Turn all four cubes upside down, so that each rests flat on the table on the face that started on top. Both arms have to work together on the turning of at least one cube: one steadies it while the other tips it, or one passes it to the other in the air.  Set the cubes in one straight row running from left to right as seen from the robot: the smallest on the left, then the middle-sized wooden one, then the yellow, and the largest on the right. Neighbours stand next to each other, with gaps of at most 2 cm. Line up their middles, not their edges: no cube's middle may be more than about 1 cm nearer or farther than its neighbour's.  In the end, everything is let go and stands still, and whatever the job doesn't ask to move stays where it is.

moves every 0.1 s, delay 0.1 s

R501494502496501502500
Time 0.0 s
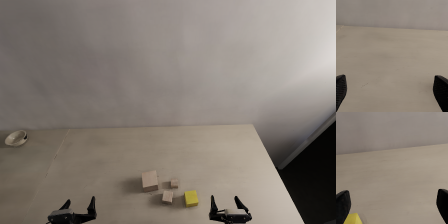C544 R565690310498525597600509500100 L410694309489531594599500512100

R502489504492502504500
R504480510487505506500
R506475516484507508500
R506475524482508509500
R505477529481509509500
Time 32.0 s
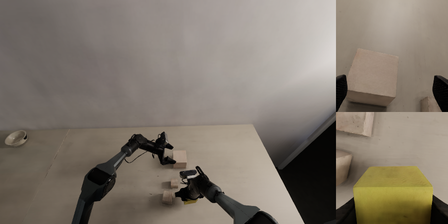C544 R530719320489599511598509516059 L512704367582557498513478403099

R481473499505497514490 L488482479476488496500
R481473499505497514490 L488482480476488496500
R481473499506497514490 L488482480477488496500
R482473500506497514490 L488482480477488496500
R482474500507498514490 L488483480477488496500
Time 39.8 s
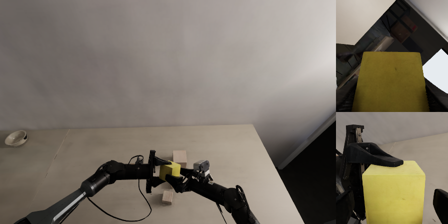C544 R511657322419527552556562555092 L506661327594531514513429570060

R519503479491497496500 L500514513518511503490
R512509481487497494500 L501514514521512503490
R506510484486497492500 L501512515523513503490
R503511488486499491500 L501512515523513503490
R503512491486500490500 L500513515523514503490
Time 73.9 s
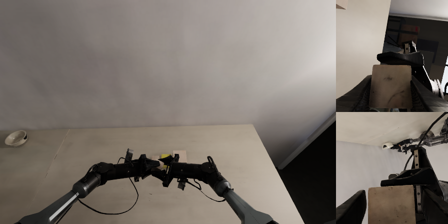C544 R490668332408529525467473410068 L493666334591533527529406518039

R501500501 L498501501
L498501501
L498501501
R508498499 L497503502501501501490
R515496496 L497506504503502502490
R527495495503500497500 L496510506507505504490
R535498493505499494500 L495512508510507506490
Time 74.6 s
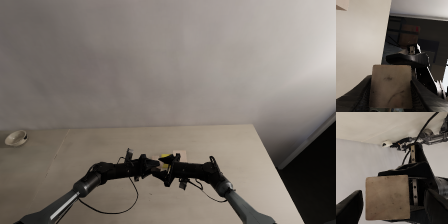C544 R492666332407528525467474409071 L493668335590534526530406517039

R535505493510497490500 L495514509512509507490
R532511494513496486500 L494515509513510507490
R528515496516495484500 L494516509514511507490
R526517499518494483500 L494516509514511507490
R524517500518494482500 L494516509514511507490
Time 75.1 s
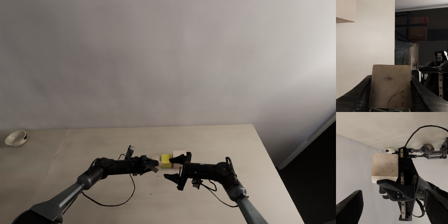C544 R505666330411537527469494405071 L491674339590538522539408499039

R524517501518493482500 L494516510514511507490
R523515502518493482500 L493516510514511507490
R523514503518493482500 L493516510514511507490
R523512503518492482500 L493516509513511507490
R523512504518492482500 L494516509513511507490
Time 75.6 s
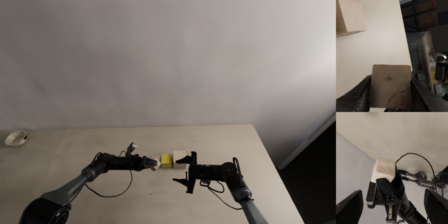C544 R514672330418550528481522404071 L488681344589543517546414477039

R523511504518492482500 L493516509513511507490
R524511504518492482500 L493516509513511507490
R525510505518491481500 L493516510513512507490
R525510506518491481500 L493516510513512507490
R526510507518491481500 L493516510513512507490
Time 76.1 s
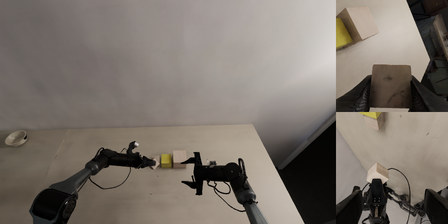C544 R522676330427561531501546411071 L486688349586549512549425456039

R526510507517491481500 L493516509512512507490
R527509507517490480500 L493516509512512507490
R527509508517490480500 L492517509512512507490
R528508508516490479500 L492517510512512507490
R528508509516490479500 L492516510512512507490
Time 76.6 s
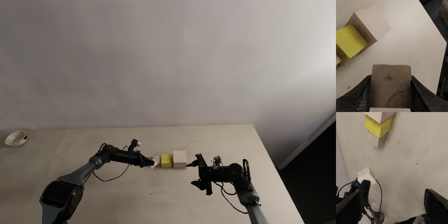C544 R530679331438571533527559424071 L483695354583555508547438437039

R529507509516490479500 L492516510512512507490
R529506509516490479500 L492516510512512506490
R529506509515489479500 L492517510511512506490
R530506508514489479500 L492517510511512507490
R530506508514489479500 L492517510511512507490
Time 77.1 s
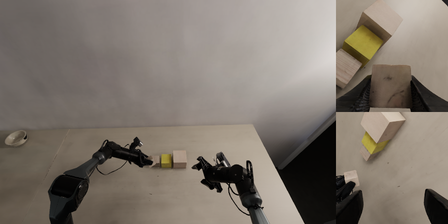C544 R540682332452579538554561441071 L481703359579561505541454421039

R530505508514489479500 L492516510511512507490
R530505508513488478500 L492516510511512506490
R530506507512488478500 L491517510511512506490
R531507506510488477500 L491517510511513506490
R531506506510488477500 L491517510511513507490
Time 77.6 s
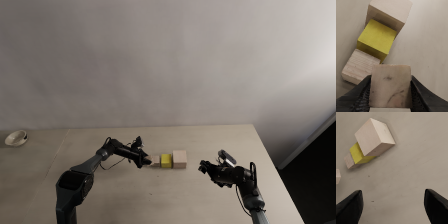C544 R549683334466584543577551462071 L478710364574567503531470410039

R531506505509488477500 L491517510511513507490
R531505505509487477500 L492517510510512507490
R531504505509487477500 L491517511510512507490
R529504505508488478500 L491516510510512506490
R522503504506492483500 L493511507507509504490
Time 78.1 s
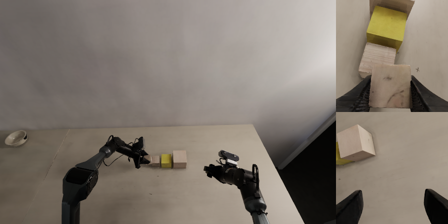C544 R559685334482586547594530482071 L476717369568573501516487402039

R519502504505493485500 L494509505506507504490
R518501504504493487500 L495507505505506503490
R517501504504493487500 L495506505504506503490
R516501504504494488500 L495506505504505503490
R513501504504496492500 L496504502502504502490
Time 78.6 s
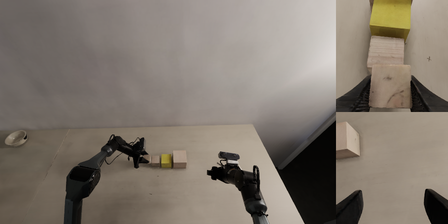C544 R565686335491587549599514493071 L474721371565576501507495400039

R512501504503496492500 L496504501502504502490
R513501503503496491500 L496504502502504502490
R514501503503496490500 L496505502503504502490
R512500503503497492500 L496504501502504502490
R509500503503498494500 L497502500
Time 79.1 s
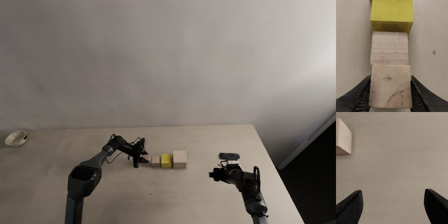C544 R568686335496587550600505499071 L473723373563577501503499400039

R507500503503499496500 L497500500
R506500503502499497500 L498499499
R505500503502499497500 L498500499
R505500503502500497500 L498500499
R504500503 L498500499
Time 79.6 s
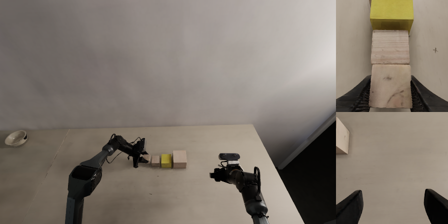C544 R569686335498586551600502500071 L473723373563578501501500400039

R503501502
hold
hold
hold
hold
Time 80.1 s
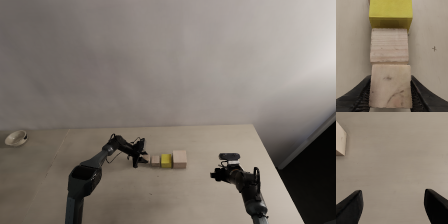C544 R570686335500585552600500500071 L473724373562578500501500400039

L500505500
L500511501
L500516501
L500517501
L501516502
L501514501
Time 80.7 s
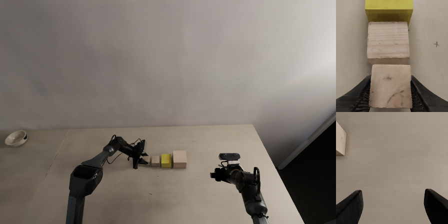C544 R570686335500585552600500500071 L472728373562578499499500400039

L501510500
L501510500
L501510500
L501511500
L501512499
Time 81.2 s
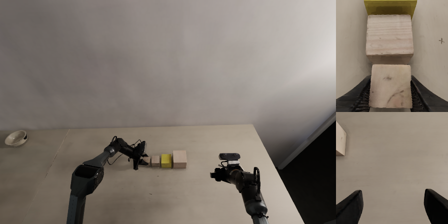C544 R570686335500585552600500500071 L473731373562578499499500400039

L501509499
L501507499
L501504499
L501503499
L501503499
L501503499
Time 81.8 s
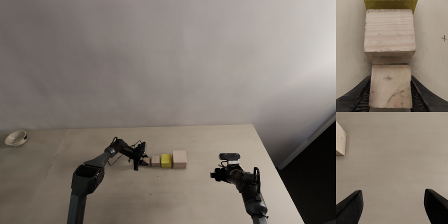C544 R570686335500585552600500500071 L472733373562578500499500400039

L501503499
L500502500
hold
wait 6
L500501499500499500534
L500501499500499500534
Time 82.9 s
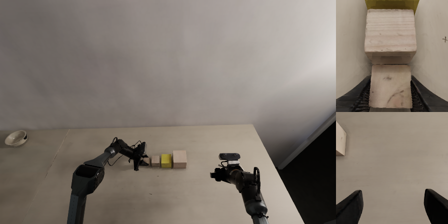C544 R570686335500585552600500500071 L473733373563578500501500400042

L500501499500500500528
L501497500500501499508
L501496501
L501496501
L502496501
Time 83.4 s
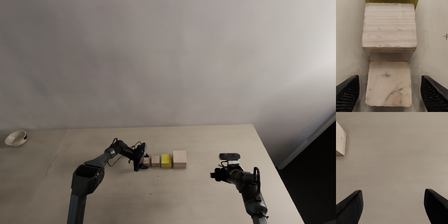C544 R570686335500585552600500500071 L472734373562578500502499400072

L499486500
L496477500
L489464498500496500500
L482454498501492501500
L475458493500487501500
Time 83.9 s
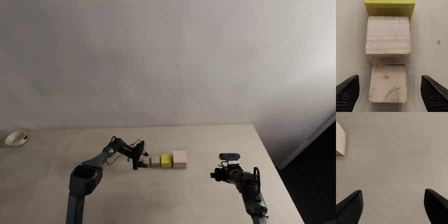C544 R570686335500585552600500500071 L471727373563578501502500400072

L472467488498483502500
L469477484497480502500
L468481484498478502500
L467485482498477502500
L468487480498476502500
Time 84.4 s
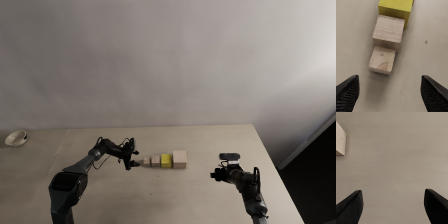C544 R570686335500585552600500500071 L460714367560579514524498403072

L468487480499475501500
L468485481499475501500
L467484482499474501500
L466483483499474502500
L465484482498474502500
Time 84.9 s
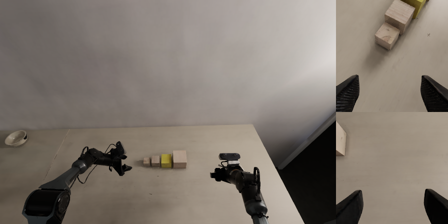C544 R570686335500585552600500500071 L449707358551580530554497416072

L464485482498474502500
L464485481498474502500
L464485481499474503500
L464485481499475503500
L464485481499475503500
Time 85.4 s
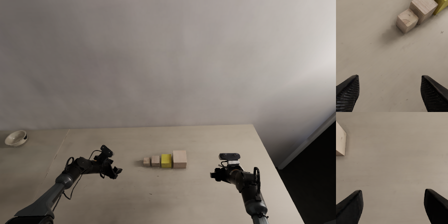C544 R570686335500585552600500500071 L436700350537583542579496439072

L464485480499475502500
L464484480499474502500
L464484480499474502500
L467485480499476502500
L476491485499483501500
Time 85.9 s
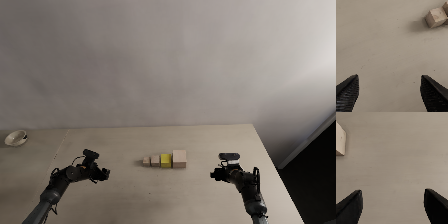C544 R570686335500585552600500500071 L423692342519584551595498468072

L479493487499485501500
L481494488499487501500
L482494488499487501500
L484495489499489501500
L488496492499492501500
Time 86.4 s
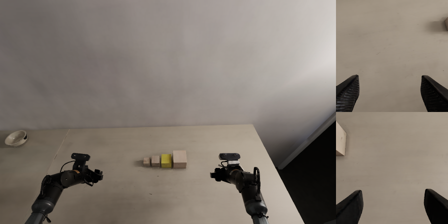C544 R570686335500585552600500500071 L415689337508585552599499487072

L489497494500493501500
L490496495500494501500
L490495496501493502500
L490495496501493502500
L489494496501493502500
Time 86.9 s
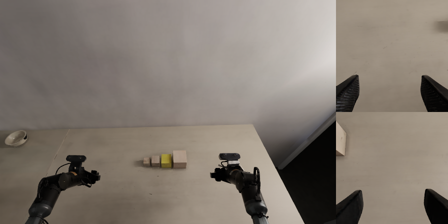C544 R570686335500585552600500500072 L412688335503586551600499496072

L491495497501495501500
L494496499501497501500
L496496501
L497496501
L497496502
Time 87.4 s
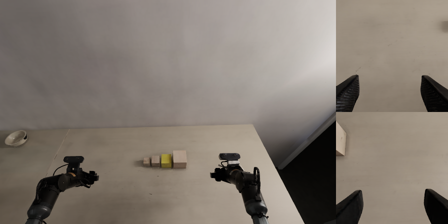C544 R570686335500585552600500500072 L411687333500587550600500500072

L496496502
L497497502
L498497502
L499497502
L499498502
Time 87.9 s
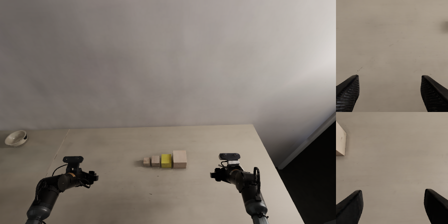C544 R570686335500585552600500500072 L410687333499586550600500501072

L499498502
hold
hold
hold
hold
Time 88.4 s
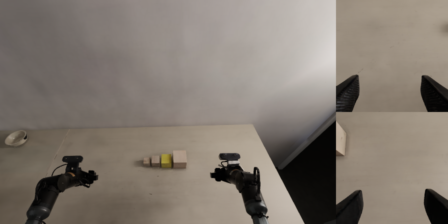C544 R570686335500585552600500500072 L410686334499586551600501501072

hold
hold
hold
hold
hold
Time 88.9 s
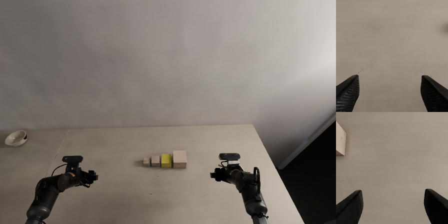C544 R570686335500585552600500500072 L410686334499586551600501501072

hold
hold
hold
hold
hold
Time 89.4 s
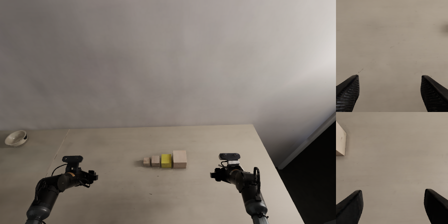C544 R570686335500585552600500500072 L410686334499586551600501501072

done
